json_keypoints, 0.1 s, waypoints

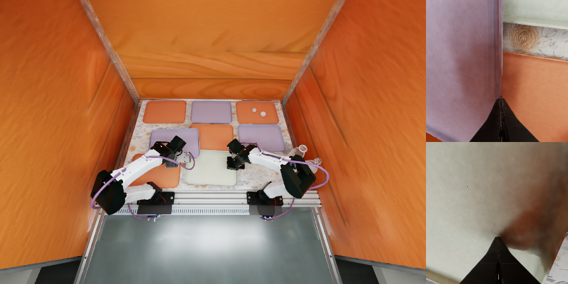R 172 -115 36, 2 29 -96, 0 -96 -29, 0. L 205 215 91, 34 9 -94, -94 -6 -35, 1. Camera -176 4 944, 50 -2 -86, 0 -100 2
{"right": {"points": [169.4, -150.0, 151.1, 172.2, -105.1, 39.4, 172.3, -124.2, 33.5]}, "left": {"points": [164.1, 204.0, 203.6, 194.9, 214.2, 87.6, 214.9, 215.5, 95.0]}}

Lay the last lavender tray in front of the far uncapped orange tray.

{"right": {"points": [168.4, -152.8, 146.6, 172.0, -109.8, 34.2, 172.1, -129.1, 28.6]}, "left": {"points": [213.4, 244.0, 198.1, 251.4, 242.6, 83.9, 269.7, 241.9, 91.7]}}
